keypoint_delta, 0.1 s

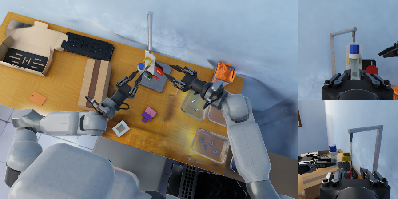R 78 901 385, -76 30 58, 61 -1 80, 43. L -35 932 390, 62 -2 79, 79 3 -61, 22. Camera 1282, 0 96 28, 100 0 0

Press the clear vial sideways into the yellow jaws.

R500500500497500496503500504 L500503501482500514516501487
